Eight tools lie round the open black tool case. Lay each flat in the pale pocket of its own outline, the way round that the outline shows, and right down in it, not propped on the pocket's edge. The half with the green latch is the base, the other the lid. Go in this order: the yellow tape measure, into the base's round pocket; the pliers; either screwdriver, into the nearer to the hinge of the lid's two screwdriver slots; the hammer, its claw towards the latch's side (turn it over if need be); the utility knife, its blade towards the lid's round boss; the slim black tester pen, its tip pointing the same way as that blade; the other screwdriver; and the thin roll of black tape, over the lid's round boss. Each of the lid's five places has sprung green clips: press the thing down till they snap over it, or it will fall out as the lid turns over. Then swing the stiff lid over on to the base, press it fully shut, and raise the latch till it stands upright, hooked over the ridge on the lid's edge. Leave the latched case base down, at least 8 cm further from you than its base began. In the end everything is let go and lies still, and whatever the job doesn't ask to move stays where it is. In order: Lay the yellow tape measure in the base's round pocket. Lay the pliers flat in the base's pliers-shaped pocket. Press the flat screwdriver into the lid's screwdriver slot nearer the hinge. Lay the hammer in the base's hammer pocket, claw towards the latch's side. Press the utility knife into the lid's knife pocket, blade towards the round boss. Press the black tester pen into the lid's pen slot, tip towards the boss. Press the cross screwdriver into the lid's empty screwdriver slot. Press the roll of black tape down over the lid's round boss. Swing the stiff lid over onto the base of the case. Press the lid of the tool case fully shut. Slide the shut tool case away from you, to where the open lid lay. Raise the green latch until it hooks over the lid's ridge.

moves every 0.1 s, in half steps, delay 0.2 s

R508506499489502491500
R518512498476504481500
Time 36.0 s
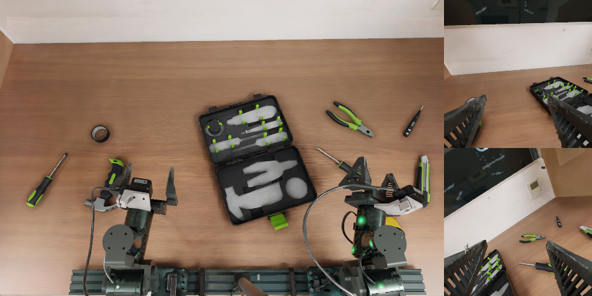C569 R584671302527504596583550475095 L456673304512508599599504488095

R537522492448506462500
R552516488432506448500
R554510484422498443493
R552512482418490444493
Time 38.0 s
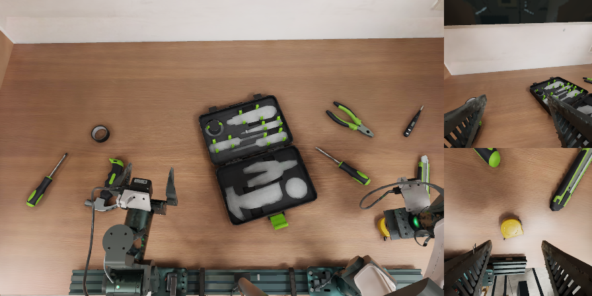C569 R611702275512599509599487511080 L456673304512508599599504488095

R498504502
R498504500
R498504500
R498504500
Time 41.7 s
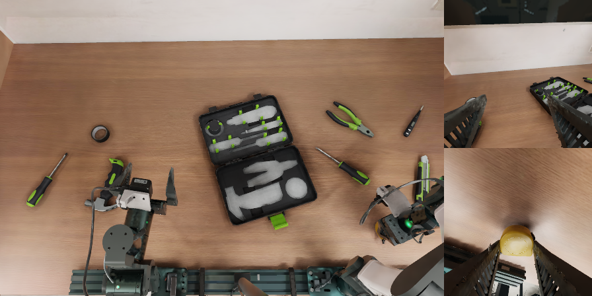C569 R607713273495600494591507541051 L456673304512508599599504488095

R405454578515416494490
R388466584517404494490
R383470587517402496490
R385470585516404498490
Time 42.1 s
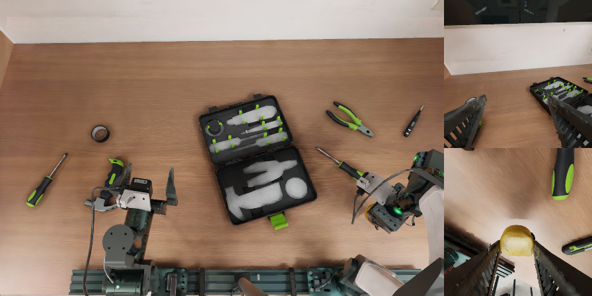C569 R594705282499600497569503572051 L456673304512508599599504488095

R383470589516402498490
R377476593514398500490
R384486579512410499490
R396496565512424499490
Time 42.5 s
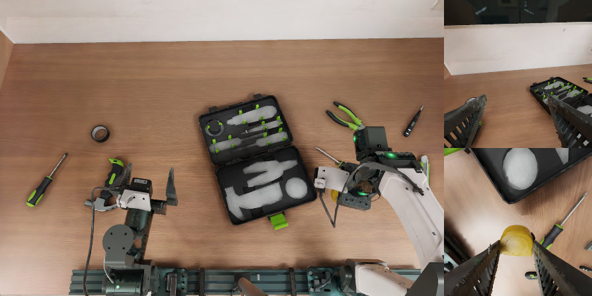C569 R573702295500600502517498598051 L456673304512508599599504488095

R421514535508452499490
R440526515508474501490
R463524506506492501490
R478522495
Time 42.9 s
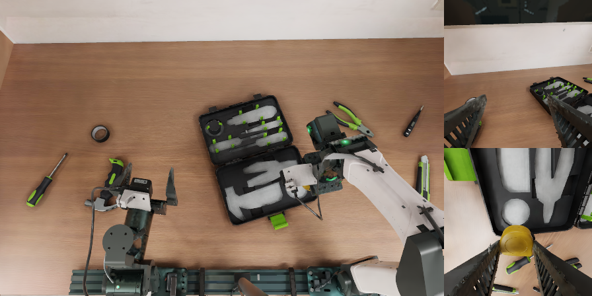C569 R556705304499600505477494597051 L456673304512508599599504488095

R495516491
R503508494500506498490
R506502497500506498490
R506500499502506498490
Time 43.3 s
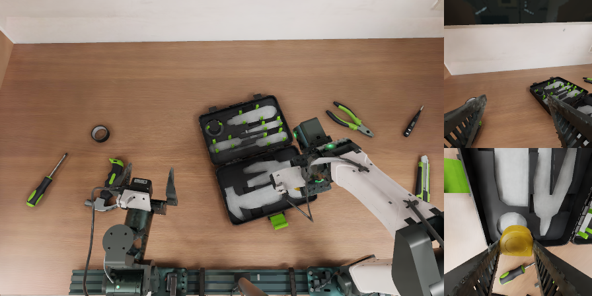C569 R551708304498600506473493596051 L456673304512508599599504488095

R506500501502506498490
R506500499502506498490
R506498501
R506496501
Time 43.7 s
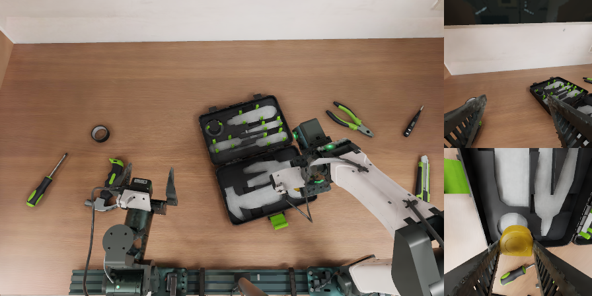C569 R551708303498600506473494596051 L456673304512508599599504488095

R504496502
R502496502
R502494502
R500494502
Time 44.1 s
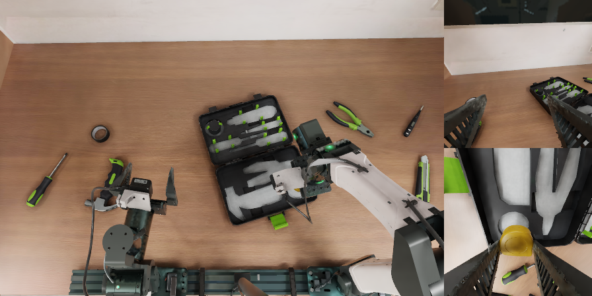C569 R552709303499600506475494597051 L456673304512508599599504488095

R500494502
R500496502
hold
hold
hold
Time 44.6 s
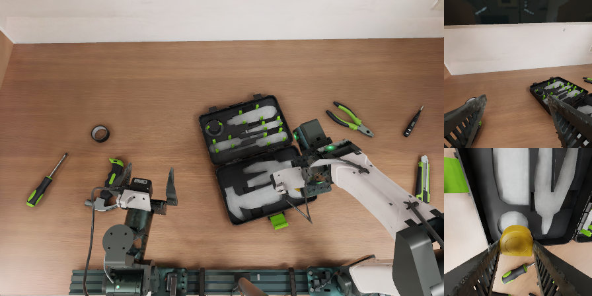C569 R552708303499600507475493597051 L456673304512508599599504488095

R494500501
R486500500502500502490
R482498500
R480500500
R486500498
R490500501
R494502501
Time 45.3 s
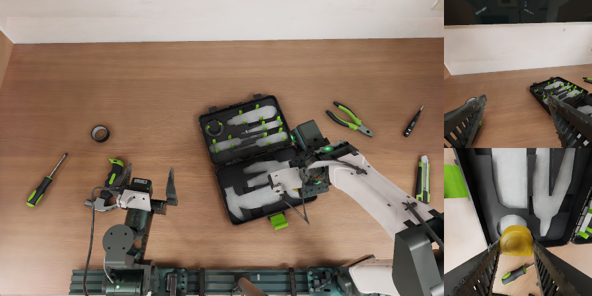C569 R550708303498600508475492597051 L456673304512508599599504488095

R494506499498498500490
R496516496494498497490
R499524492490498497490
R499532488487498494490
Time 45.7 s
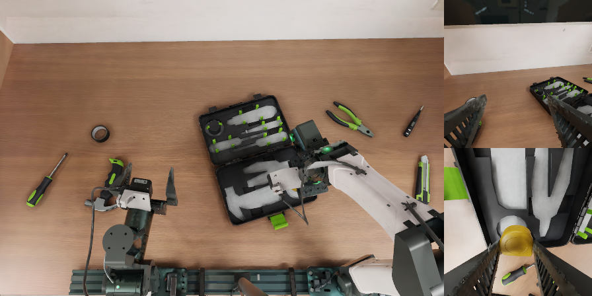C569 R550708303498600508476492597051 L456673304512508599599504488095

R502538486485498494490
R502538486485498494490
R502538486485498494490
R499534490487498494490
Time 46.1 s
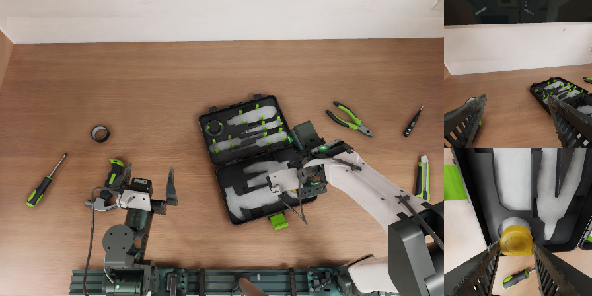C569 R550711302500600504476496597051 L456673304512508599599504488095

R499530492490498497490
R496522496492498497490
R499516494494498497490
R499516494494498497490
